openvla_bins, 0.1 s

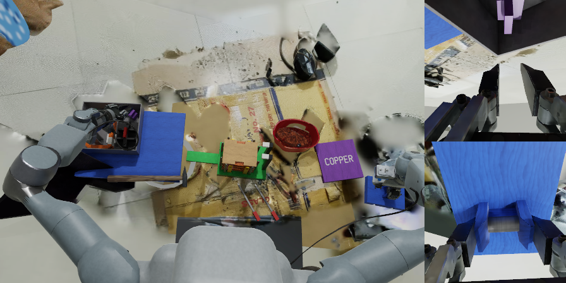R 702 198 1308, 22 39 89, 20 -91 35, 50. L -353 -144 1390, 37 -33 87, -85 -50 17, 22. Camera 1518, 1 -33 -95

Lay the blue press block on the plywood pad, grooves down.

130 121 107 127 125 121 22 128 128 128 128 128 128 55
